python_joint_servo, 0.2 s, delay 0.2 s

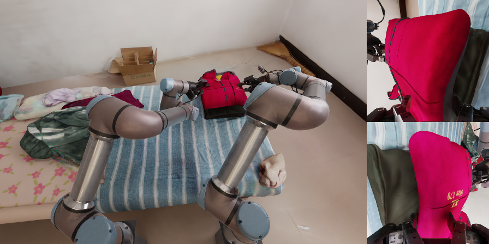R joints 49 -45 63 -80 -36 -45, 749 -458 144, 34 79 -51, 0 55 84, 58. L joints 55 -40 76 -182 -114 -60, 754 -225 145, 40 -77 -50, -1 55 -84, 73. Camera -107 -31 901, 63 -4 -78, -8 -100 -2
right.servo_j([0.854, -0.791, 1.107, -1.399, -0.621, -0.779])
right.gripper.move(0.058)
left.servo_j([0.960, -0.704, 1.326, -3.170, -1.987, -1.052])
left.gripper.move(0.073)

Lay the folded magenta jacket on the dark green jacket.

right.servo_j([0.850, -0.722, 1.067, -1.422, -0.620, -0.785])
right.gripper.move(0.025)
left.servo_j([0.949, -0.621, 1.259, -3.192, -1.992, -1.056])
left.gripper.move(0.033)
